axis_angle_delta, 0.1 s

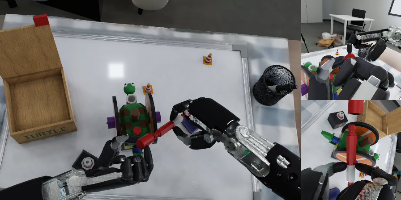R 383 -13 182, 7 69 -72, 73 46 51, 14, tips 17 27 145, -1 65 139, -6 41 89, -15 37 86, -37 37 81. L 312 50 239, 81 -58 -9, -57 -81 15, 18, tips 40 25 134, 55 67 123, 45 47 85, 53 47 79, 68 35 63. Camera 133 65 881, 39 -3 -92, 12 -99 8

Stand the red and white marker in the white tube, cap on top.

right position: 0.1 0.1 0.2; rotation: 0.61 0.12 -0.78 0.7; gripper: 0.0; thumb: 0.0 0.0 0.0; index: 0.0 0.0 0.0
left position: 0.0 -0.1 -0.3; rotation: -0.23 -0.93 0.27 0.7; gripper: 0.0
